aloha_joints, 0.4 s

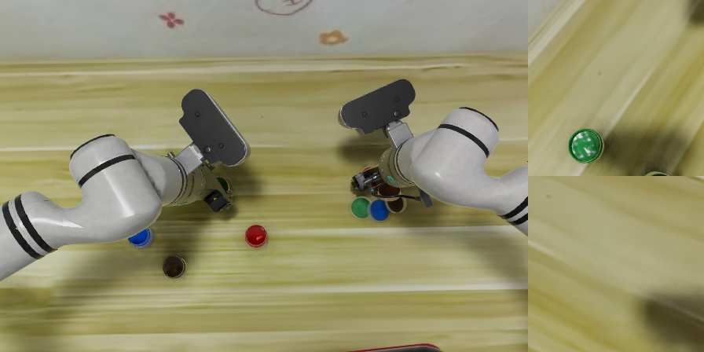R joints 37 103 -117 -89 -141 -88 207, 340 -162 20, 16 5 -99, 34 -94 1, 35. L joints -50 -89 131 95 120 72 -186, 344 83 71, 19 -24 -95, -87 -50 -4, 46. Camera 157 32 863, 23 -3 -97, -11 -99 0
[-0.870, -1.556, 2.280, 1.658, 2.103, 1.253, -3.245, 0.71, 0.637, 1.797, -2.035, -1.560, -2.455, -1.541, 3.605, 0.54]

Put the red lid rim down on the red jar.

[-0.870, -1.556, 2.280, 1.658, 2.103, 1.253, -3.245, 0.72, 0.669, 1.764, -1.993, -1.638, -2.414, -1.631, 3.639, 0.41]
